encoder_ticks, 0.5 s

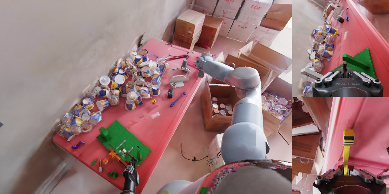R joints -13 13 -45 39 -51 15 -28, 343 -975 19, 18 -68 -71, 96 28 -3, 10. L joints -35 -57 111 -132 -27 24 -40, 329 -100 110, 47 -77 -42, -59 8 -80, 9. Camera 149 61 906, 34 -50 -80, -82 -57 0
1900,2196,1534,2495,1465,2218,1733,10,1645,1398,3312,551,1736,2320,1593,9

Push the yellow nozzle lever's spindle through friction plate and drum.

1909,2183,1538,2508,1463,2222,1725,0,1645,1398,3312,551,1736,2320,1593,0
